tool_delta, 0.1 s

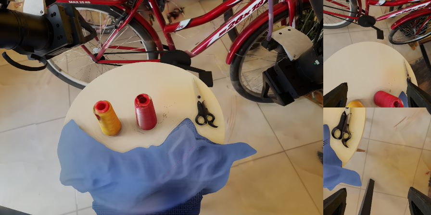R 220 390 278, -14 96 23, 89 3 45, 66. L -182 331 374, 38 69 61, 89 -45 -6, 63. Camera 565, -3 85 53, 100 4 0

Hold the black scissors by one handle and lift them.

R510474533506497489499 L495531523486503493499
